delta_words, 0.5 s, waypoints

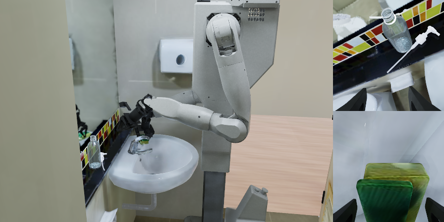R -154 949 2061, -14 98 16, -94 -7 -35, 75. L -232 671 1571, -71 70 9, 43 33 84, 46. Base. Camera 911, 0 34 94, 100 0 0

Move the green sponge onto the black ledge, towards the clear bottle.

R down 5 away 2 tipaway 0 close 33 L left 9 down 38 away 38 tipnear 11 cw 7 tipright 10 open 2
